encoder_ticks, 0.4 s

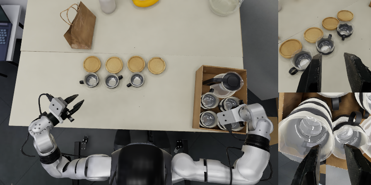R joints -81 -108 86 19 6 -35 75, 198 -387 145, 3 -13 -99, 95 30 -1, 26. L joints 7 60 57 -25 -38 58 -71, 232 251 213, 69 -58 -43, -64 -77 1, 26. Camera 142 1 896, 18 2 -98, 3 -100 -1
1124,823,3029,2259,2112,1646,2899,26,2127,2731,2693,1767,1615,2707,1238,26

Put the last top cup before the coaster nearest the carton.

1148,834,3052,2245,2093,1670,2840,27,2127,2731,2693,1767,1615,2707,1238,27
